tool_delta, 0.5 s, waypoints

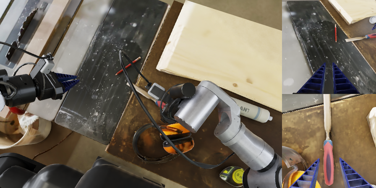R 97 850 125, -23 96 16, 56 -1 83, 49. L -229 804 215, 72 59 38, 60 -24 -76, 18. Camera 891, 0 98 20, 100 0 0

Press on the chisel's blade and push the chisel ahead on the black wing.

R486499524500500500495 L500500500500500500499
